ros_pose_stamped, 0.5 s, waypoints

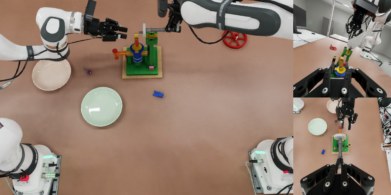R 485 -75 293, 5 26 -96, 100 -1 5, 12. L 524 113 214, -9 -96 -25, -95 1 32, 45. Camera -66 13 1039, 33 1 -94, -2 -100 -2
right_pose: {position: {x: 0.4846, y: -0.0748, z: 0.2932}, orientation: {x: -0.700, y: -0.701, z: -0.113, w: 0.076}}
right_gripper: {position: 0.0119}
left_pose: {position: {x: 0.5238, y: 0.1130, z: 0.2140}, orientation: {x: 0.622, y: -0.486, z: 0.332, w: 0.516}}
left_gripper: {position: 0.0448}

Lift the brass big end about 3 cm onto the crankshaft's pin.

right_pose: {position: {x: 0.4858, y: -0.0720, z: 0.2910}, orientation: {x: -0.698, y: -0.702, z: -0.115, w: 0.077}}
right_gripper: {position: 0.0002}
left_pose: {position: {x: 0.5187, y: 0.0717, z: 0.2035}, orientation: {x: 0.619, y: -0.493, z: 0.331, w: 0.513}}
left_gripper: {position: 0.0451}
